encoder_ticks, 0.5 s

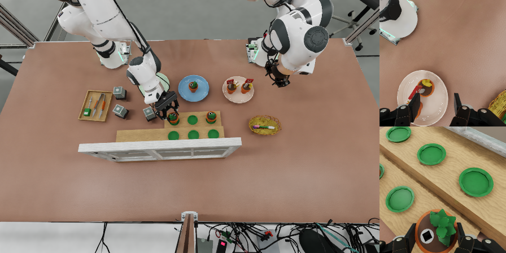R joints 47 26 -4 -135 -2 195 4, 466 -85 82, 42 37 -83, 68 -74 1, 60. L joints 64 -64 -69 -137 -44 83 -96, 328 420 242, -29 11 -95, 83 53 -19, 54. Camera 823 26 935, -33 -2 -94, 0 100 -2
2577,2343,2006,513,2022,4265,2095,60,2778,1320,1264,489,1549,2991,950,54

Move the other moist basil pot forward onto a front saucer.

2572,2344,2009,514,2006,4265,2112,46,2778,1320,1264,489,1549,2991,950,54
